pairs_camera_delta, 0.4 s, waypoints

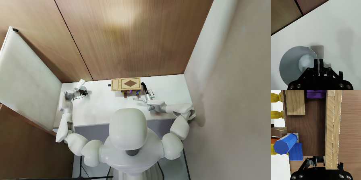R 72 -60 1383, -30 -81 50, -3 -52 -86, 14. L -493 15 1417, 21 -14 97, 89 43 -13, 4. Camera 1298, -3 -52 -85

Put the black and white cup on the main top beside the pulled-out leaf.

R: position x=+0 y=+0 z=+0 rotation rx=+0.0 ry=+0.0 rz=-0.1 grip=-14 | L: position x=-2 y=-18 z=-29 rotation rx=+0.2 ry=-0.3 rz=+0.0 grip=-3
